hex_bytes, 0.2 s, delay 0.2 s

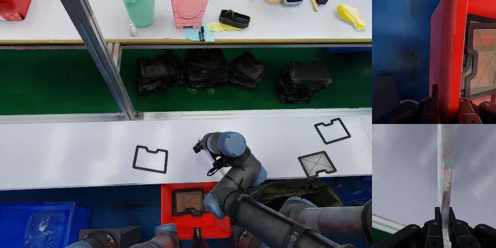R 106 860 273, -19 93 31, -84 1 -55, 9. L 88 1025 -94, -3 91 42, -7 -42 90, 15. Camera 941, 4 92 38, 100 -4 0

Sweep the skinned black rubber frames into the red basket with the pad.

88D4447F4819823884FFF800800800800800800FFD
